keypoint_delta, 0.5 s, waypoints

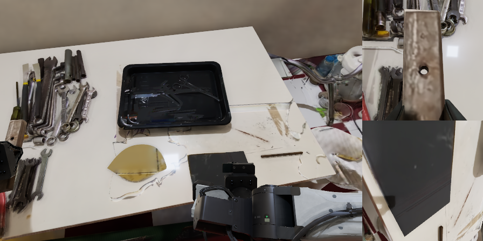R 130 542 155, 2 79 61, -2 -61 79, 94. L -365 444 192, -11 78 62, 98 0 18, 30. Camera 614, 1 85 53, 100 -1 0

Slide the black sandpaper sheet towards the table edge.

R487480599510493366479606400 L500500500471500495530500505
